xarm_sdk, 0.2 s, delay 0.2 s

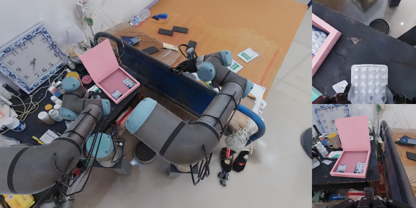R 438 -120 267, 26 72 -65, 86 -47 -18, 1. L 269 356 63, 10 -4 -99, -99 11 -10, 63. Camera -196 -50 1042, 47 1 -88, 6 -100 2
right.set_servo_cartesian([438.2, -119.8, 266.7, -164.5, -48.0, 49.6])
right.set_gripper_position(7)
left.set_servo_cartesian([268.7, 355.9, 63.4, -174.1, -1.6, -96.6])
left.set_gripper_position(615)

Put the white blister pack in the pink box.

right.set_servo_cartesian([438.2, -120.0, 266.9, -164.5, -48.0, 49.6])
right.set_gripper_position(3)
left.set_servo_cartesian([423.5, 296.8, 63.4, -168.0, -1.4, -115.2])
left.set_gripper_position(226)
